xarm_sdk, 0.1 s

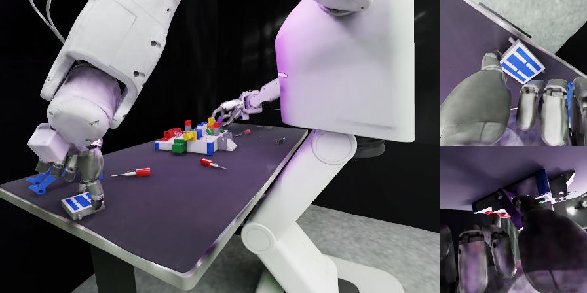R 486 -153 70, 16 62 -77, -92 -19 -35, 36, tips -41 -72 200, -37 -115 199, -18 -75 99, 1 -78 90, 19 -87 80. L 415 548 25, 5 25 -97, 97 -22 0, 81, tips -56 52 200, -56 147 200, -17 75 101, 3 76 93, 21 82 84. Camera -30 775 243, 47 -85 -26, -88 -48 0
right.set_servo_cartesian([486.0, -153.0, 69.7, -155.5, 32.7, -64.7])
right.set_gripper_position(321)
right.move_thumb(-40.6, -72.3, 200.2)
right.move_index(-37.4, -115.3, 198.8)
right.move_middle(-17.5, -74.6, 98.9)
right.move_ring(1.1, -78.3, 90.5)
right.move_little(19.4, -86.6, 80.0)
left.set_servo_cartesian([414.6, 547.8, 25.0, -179.8, -14.8, 77.0])
left.set_gripper_position(724)
left.move_thumb(-55.8, 51.9, 199.6)
left.move_index(-56.1, 146.7, 199.7)
left.move_middle(-16.6, 74.8, 100.8)
left.move_ring(2.7, 75.8, 92.7)
left.move_little(20.6, 82.5, 84.2)

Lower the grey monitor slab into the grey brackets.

right.set_servo_cartesian([486.0, -153.1, 69.7, -155.4, 32.6, -64.7])
right.set_gripper_position(344)
right.move_thumb(-40.3, -73.0, 200.0)
right.move_index(-37.4, -115.2, 198.8)
left.set_servo_cartesian([414.6, 547.9, 21.9, -179.8, -14.7, 76.9])
left.set_gripper_position(745)
left.move_thumb(-55.8, 52.0, 199.6)
left.move_index(-56.0, 146.5, 199.7)
left.move_ring(2.8, 75.7, 92.8)
